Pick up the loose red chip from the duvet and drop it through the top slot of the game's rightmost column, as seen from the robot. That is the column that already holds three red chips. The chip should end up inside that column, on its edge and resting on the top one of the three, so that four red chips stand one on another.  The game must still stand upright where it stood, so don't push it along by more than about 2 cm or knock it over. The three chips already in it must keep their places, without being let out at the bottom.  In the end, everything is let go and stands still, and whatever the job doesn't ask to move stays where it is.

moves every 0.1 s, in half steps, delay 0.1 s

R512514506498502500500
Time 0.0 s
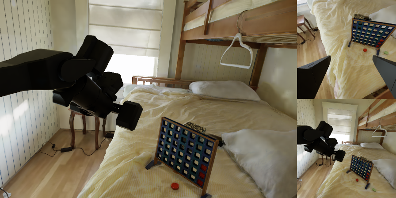C518 R481561370533565569589502455085

R526528510498504502500
R550558523494508504493
R568578533490512504493
R579594537488514506490
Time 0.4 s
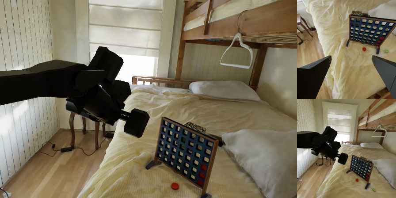C518 R491573375535569563586502449075

R581596539488514506500
R583596539490514506489
R581598541490514504500
R581598539490514504492
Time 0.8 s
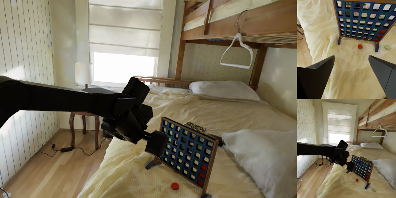C518 R507594382538575554581501441064

R581600539490514504500
R579600539490514506491
R577600539488514506500
R573600537490514506491
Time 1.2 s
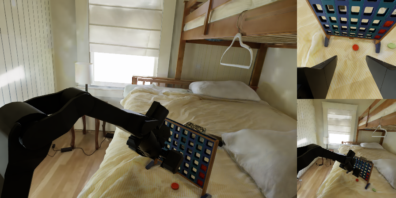C518 R520612389539580545576500435053

R572602535490514506500
R560592531490514504492
R550582527492512502500
R530560518494508502500
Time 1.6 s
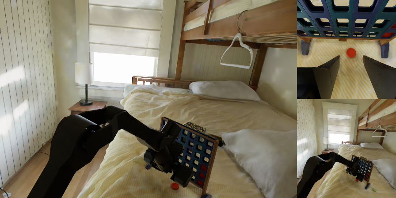C518 R532631395541584536570497428045

R518540512
R508516504
R502504500
hold
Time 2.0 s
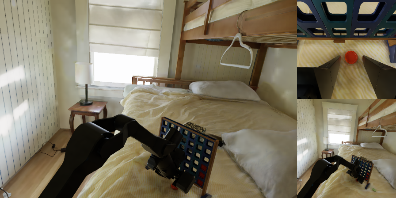C518 R534637397541585534569496427044

hold
R504508502
R506516502
R506524502
R506526502
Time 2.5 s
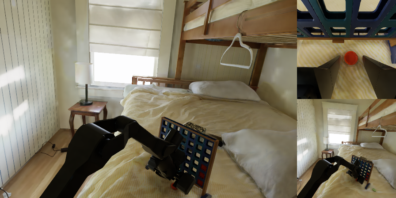C518 R535639397541585534568496427044

R502522502
R502514500
R502504500500502500460
R500502498500502502460
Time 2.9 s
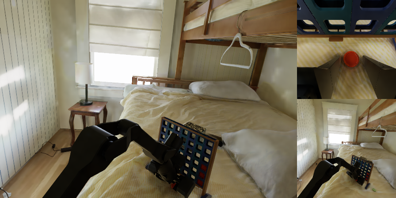C518 R535642397541585534568496427029

R498500502500500500470
R500502500500500500474
R500502498498500500474
R500500500500500500474
hold
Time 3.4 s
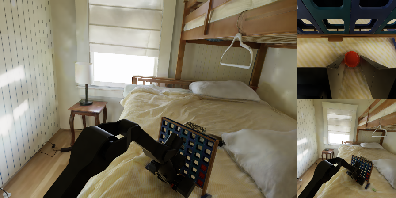C518 R535642397541585534568496427027

hold
hold
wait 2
R498488496
R494476494
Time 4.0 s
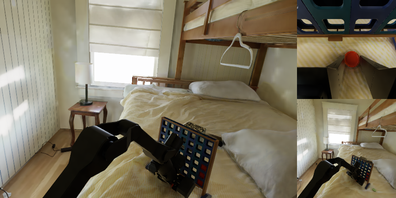C518 R535642397541585533568496427027

R492450490512518506490
R492428486526536510490
R496414484548564521490
R498410484562580529490
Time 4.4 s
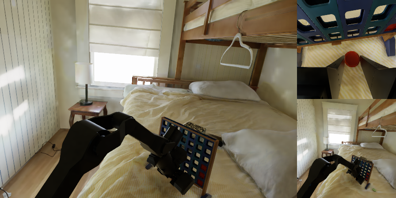C518 R534627394544581538542519411027

R504406484570588535490
R510406484569588537490
R514406486573586541490
R518406486575584543490
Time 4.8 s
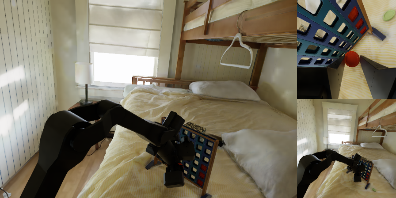C518 R536611392550574544484558420027

R522410486577580545490
R526406490577578545490
R530408492577576549490
R532408492577574551490
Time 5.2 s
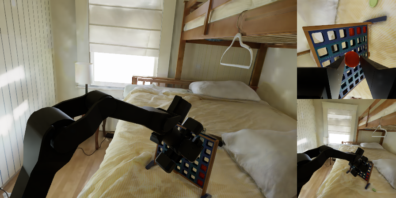C518 R542591390556565551428569490027

R540414495575574555490
R546416499575572557490
R554428505569568557490
R560442511565564557490
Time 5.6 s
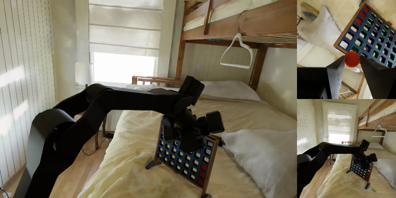C518 R552576391558562553421527555027

R556472515547548543490
R550498517534532528490
R532516512516514512490
R516516508506506504490
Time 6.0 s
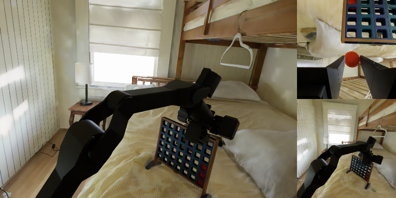C518 R560576393557563553432501573027

R506510502
R502504502
hold
R500496500
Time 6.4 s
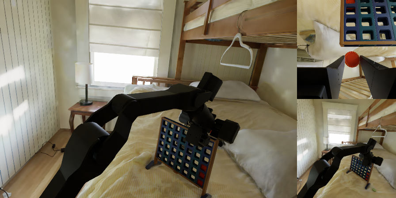C518 R560577394558563553432501573027

hold
R502496498
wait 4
R498504500
R498510500
R498512498
R500512498
R498516500
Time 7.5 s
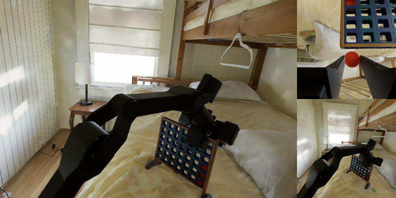C518 R560579394558563553432501573027

R498516500
R498510500
R500510498
R502504498
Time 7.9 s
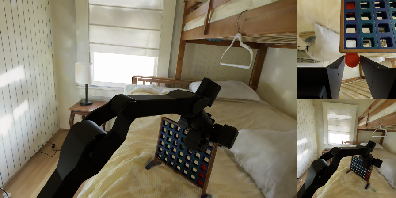C518 R560581393558563553432501573027

hold
hold
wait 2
R498502502500500500521
R498502502500500500521
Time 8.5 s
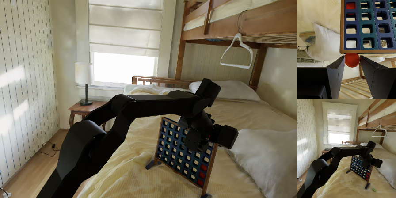C518 R560581393558562553432501573027

R500500500500500500520
hold
hold
hold
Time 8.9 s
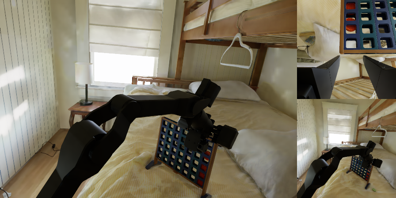C518 R560581394558562553432501573046

hold
hold
R496490498
R494480496
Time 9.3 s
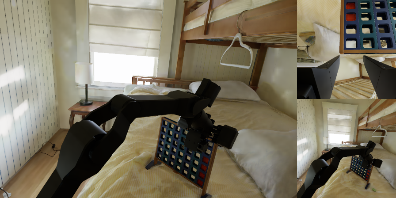C518 R560581393558563552432501573046

R484466488
R476462480
R470464472
R466472470
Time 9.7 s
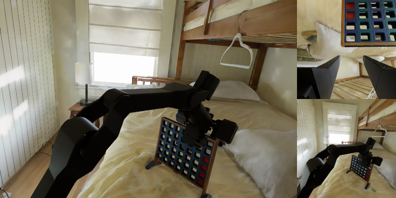C518 R555573389558562553432501573046

R472482474
R478488480
R488494492
R496498496
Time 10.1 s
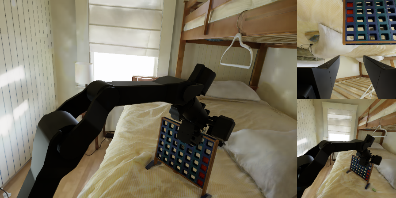C518 R551571386558562552432501574046

hold
hold
hold
hold
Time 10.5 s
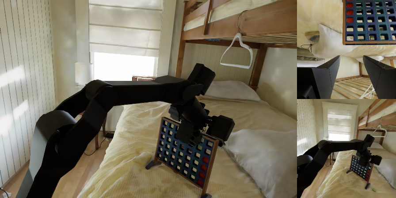C518 R551571386558562552432501574046

hold
hold
hold
hold
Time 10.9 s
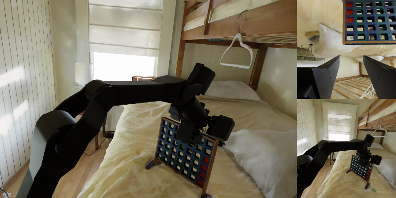C518 R551571386558562552432501574046

hold
hold
hold
hold
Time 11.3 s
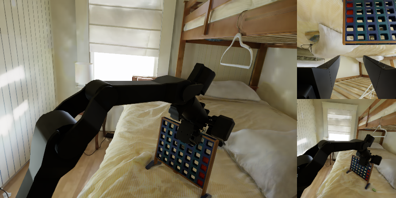C518 R551571386558562552432501574046

done
